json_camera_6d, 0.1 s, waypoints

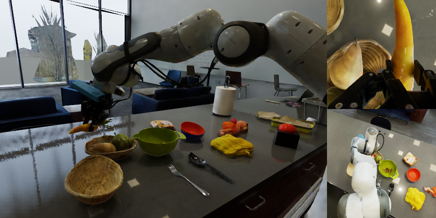R -312 73 792, -39 91 18, -82 -43 37, 35. Camera 446, 5 -96 -27
{"arm": {"position": [-0.312, 0.073, 0.792], "rotation": [-0.414, 0.002, -0.910, -0.824, -0.425, 0.374], "gripper": 0.035}}

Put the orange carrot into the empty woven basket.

{"arm": {"position": [-0.300, 0.072, 0.778], "rotation": [-0.413, -0.037, -0.910, -0.823, -0.413, 0.391], "gripper": 0.000}}
